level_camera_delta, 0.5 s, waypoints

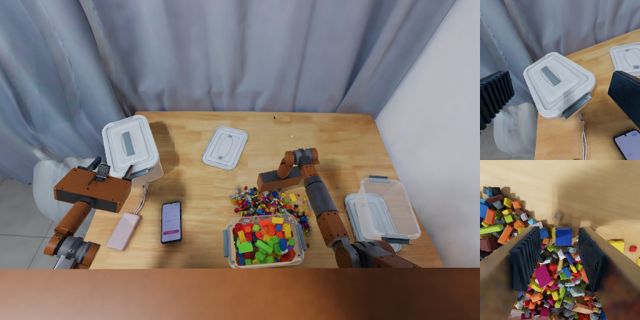R 141 863 440, -3 99 13, 98 0 22, 33. L -403 607 395, -2 37 93, 94 33 -11, 88. Base. Camera 920, 0 82 57, 100 0 0

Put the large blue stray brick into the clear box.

R502524504499501500499 L500500500500500500500 B500500500
